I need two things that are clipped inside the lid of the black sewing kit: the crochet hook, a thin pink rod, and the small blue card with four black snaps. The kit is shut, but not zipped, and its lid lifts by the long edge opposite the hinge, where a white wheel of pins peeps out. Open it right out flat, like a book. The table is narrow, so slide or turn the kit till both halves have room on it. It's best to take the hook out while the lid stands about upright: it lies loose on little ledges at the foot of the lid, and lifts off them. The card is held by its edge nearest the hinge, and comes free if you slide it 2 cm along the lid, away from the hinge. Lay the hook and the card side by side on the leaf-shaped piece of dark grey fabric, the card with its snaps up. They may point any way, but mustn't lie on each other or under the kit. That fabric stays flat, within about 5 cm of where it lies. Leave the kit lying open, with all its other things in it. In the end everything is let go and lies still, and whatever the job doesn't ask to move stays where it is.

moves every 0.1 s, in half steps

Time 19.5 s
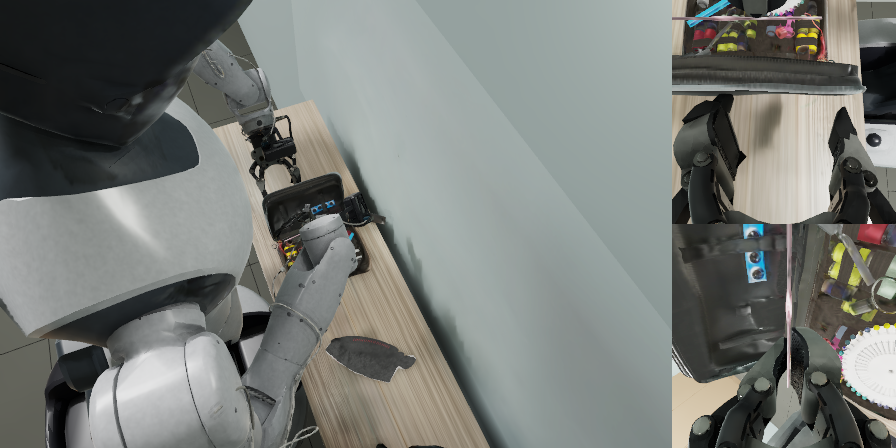C562 R489726365483578560538561431002e467689260 L472724387535557425408503460070e400627442

hold
hold
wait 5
R513500472500508500500 L498508504
R524502443498514502500 L496514508
R530506429496518502500 L494518514
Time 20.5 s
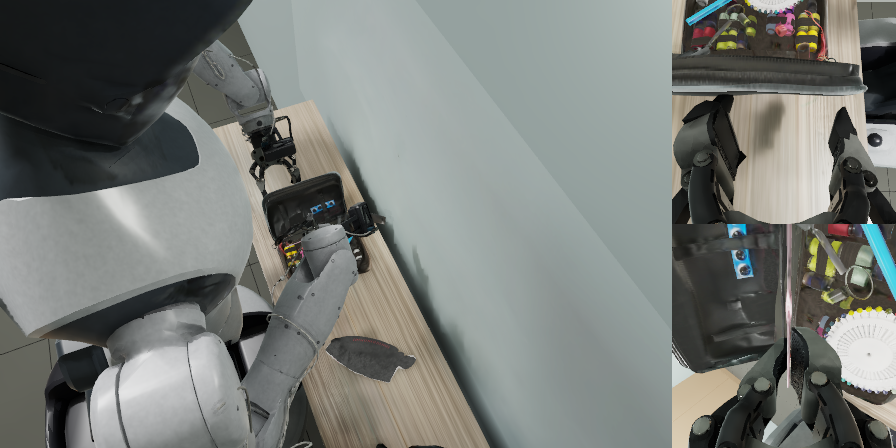C562 R491726359486578561533562429002e465689255 L472725387535556425408504460070e401628441

R528506431496518502500 L494520514502498502500
R528504431496518502500 L494520514
R528504429496518502500 L492520514
R528504429496516502500 L492520514502500502500
R528504429496518504500 L494520514
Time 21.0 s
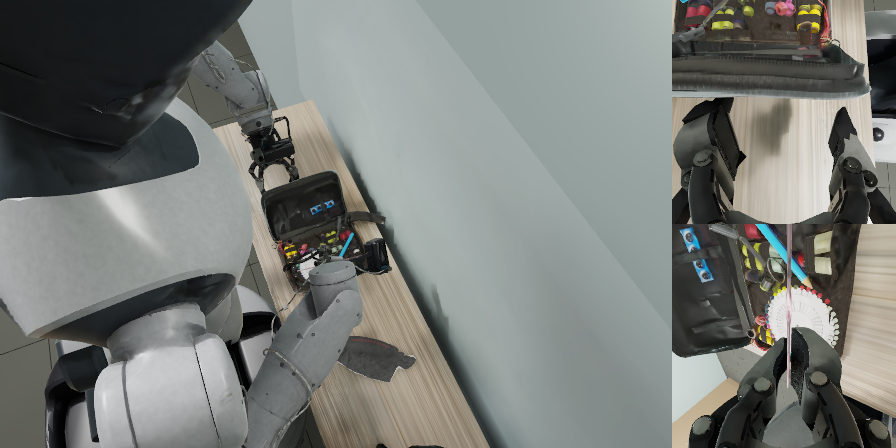C562 R498726341494579560520560423002e459687243 L470729390534558426408503460070e401630441

R530504431496518502500e465488463 L494518512504500502500
R528504431496518502500 L492520514
R526504429498518502500 L492520514
R528504431498518502500 L494520514504498502500
R528504429496518502500 L494520512506498502500
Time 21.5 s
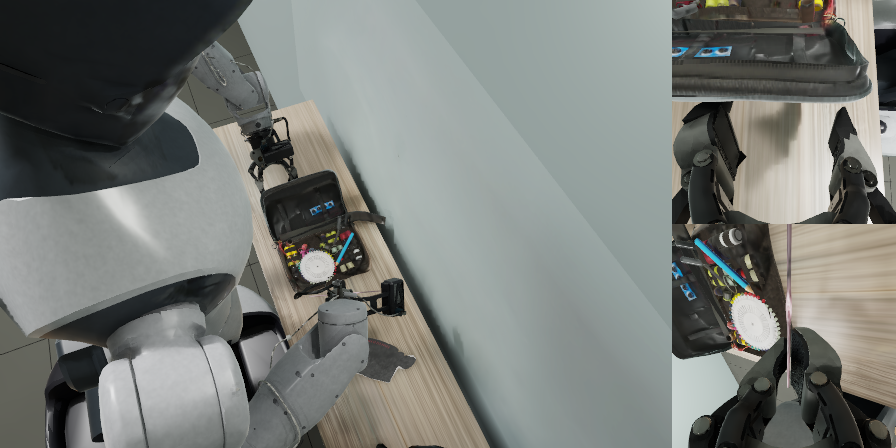C562 R505726324502581559506559420002e451684235 L469733393534560428408504460070e402631441

R528504429496518502500 L494520512
R528504431496516502500 L494520512504500504500
R528512433496516502500 L494522512506500504500
R526518439496516502500 L494520512
R520518447498516502500 L494518512504500502500
